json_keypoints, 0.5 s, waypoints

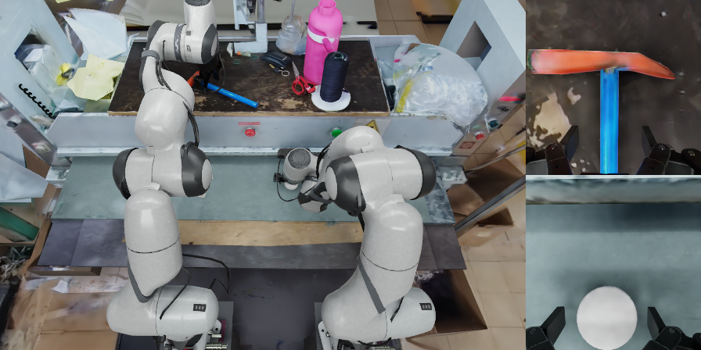R 548 -88 57, 31 1 -95, 0 -100 0, 88. L 774 218 376, 13 7 -99, 88 -47 9, 70. Camera -108 -1 1203, 51 2 -86, 1 -100 -2
{"right": {"points": [510.1, -88.3, 171.4, 547.3, -33.8, 57.6, 547.7, -141.6, 57.1]}, "left": {"points": [758.4, 209.9, 494.7, 814.1, 197.0, 380.0, 734.9, 239.1, 372.2]}}

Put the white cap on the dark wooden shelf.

{"right": {"points": [510.8, -89.1, 171.1, 548.1, -54.5, 57.1, 548.2, -122.9, 56.9]}, "left": {"points": [757.8, 208.5, 494.4, 821.0, 191.3, 380.2, 726.0, 242.1, 371.2]}}
